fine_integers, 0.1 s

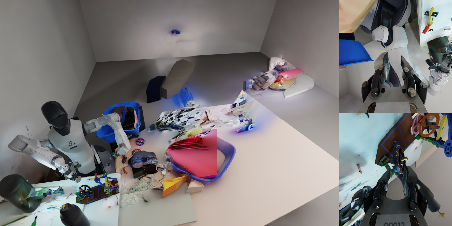R 397 -45 218, 49 36 -79, 55 58 60, 31. L 291 293 202, -45 -54 -71, 64 -75 17, 28. Camera 1532 217 1658, -66 42 -62, 53 85 0
39674,-4523,21817,10425,24859,7861,3112,29125,29277,20155,24507,8143,-8994,2848

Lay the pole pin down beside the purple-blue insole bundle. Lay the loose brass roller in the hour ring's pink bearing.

37178,-4797,17104,12154,24893,4835,3216,30228,29182,19127,26405,4340,-8049,2950
